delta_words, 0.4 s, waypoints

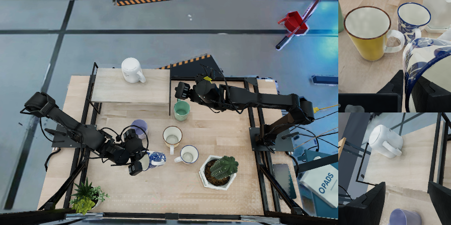R 51 732 420, -67 49 55, 68 71 20, 45. L -96 863 188, 74 66 12, 25 -11 -96, 6. Camera 1037, 0 92 40, 100 0 0

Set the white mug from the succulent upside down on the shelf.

R right 23 up 8 near 82 tipnear 16 cw 3 tipleft 13 open 1 L right 42 up 55 away 89 tipaway 26 ccw 3 tipright 11 close 6
